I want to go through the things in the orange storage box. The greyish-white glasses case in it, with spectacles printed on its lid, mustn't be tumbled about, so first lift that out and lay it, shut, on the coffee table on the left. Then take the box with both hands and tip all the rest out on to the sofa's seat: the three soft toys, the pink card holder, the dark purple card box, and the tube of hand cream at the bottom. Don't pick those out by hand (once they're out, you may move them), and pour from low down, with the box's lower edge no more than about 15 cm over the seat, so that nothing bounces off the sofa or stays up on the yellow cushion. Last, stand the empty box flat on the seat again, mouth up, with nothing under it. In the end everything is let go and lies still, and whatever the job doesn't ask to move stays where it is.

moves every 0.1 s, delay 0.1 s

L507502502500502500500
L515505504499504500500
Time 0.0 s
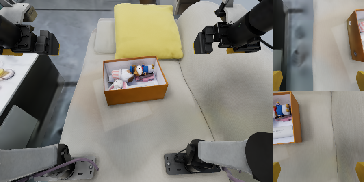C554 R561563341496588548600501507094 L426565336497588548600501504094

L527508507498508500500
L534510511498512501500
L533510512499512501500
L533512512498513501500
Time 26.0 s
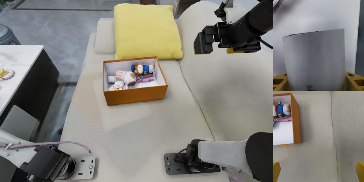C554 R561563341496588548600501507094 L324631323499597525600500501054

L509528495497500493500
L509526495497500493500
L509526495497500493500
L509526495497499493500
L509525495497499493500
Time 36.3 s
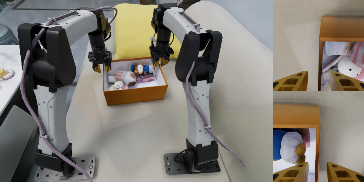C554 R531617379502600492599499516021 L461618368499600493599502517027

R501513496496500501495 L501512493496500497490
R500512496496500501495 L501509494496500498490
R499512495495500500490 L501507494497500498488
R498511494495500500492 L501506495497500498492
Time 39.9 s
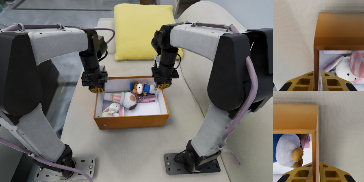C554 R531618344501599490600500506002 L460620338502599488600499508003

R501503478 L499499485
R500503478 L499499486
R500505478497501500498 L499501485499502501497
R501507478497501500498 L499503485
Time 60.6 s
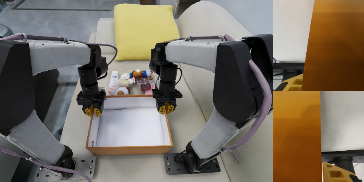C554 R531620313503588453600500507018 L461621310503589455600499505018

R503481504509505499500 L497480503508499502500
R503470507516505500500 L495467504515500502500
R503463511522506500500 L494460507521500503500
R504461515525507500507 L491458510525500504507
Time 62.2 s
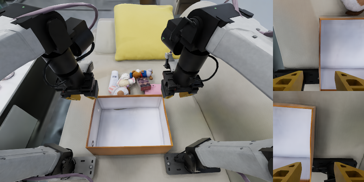C554 R534592317500600502600500510039 L458593314503600504600497505039

R501497506501505500500 L495499503
R502499504500503500500 L497501502
R501501503 L498501501
R500502501
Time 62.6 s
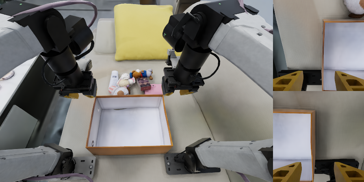C554 R534591318500600504600500505039 L457592315500600505600500505039

hold
hold
hold
hold
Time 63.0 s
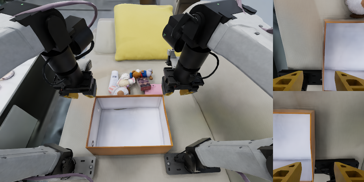C554 R534591319500600504600500505039 L457592315499600505600500505039

hold
hold
hold
hold
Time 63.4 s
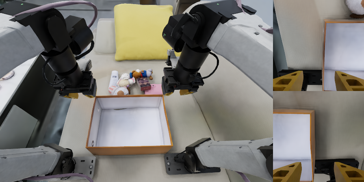C554 R534591319500600504600500505039 L457592315499600505600500505039

hold
hold
hold
hold
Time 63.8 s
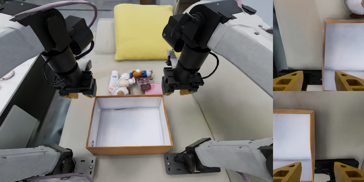C554 R534591319500600504600500505039 L457592315499600505600500505039

hold
hold
hold
hold
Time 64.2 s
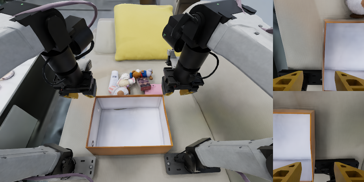C554 R534591319500600504600500505039 L457592315499600505600500505039

done
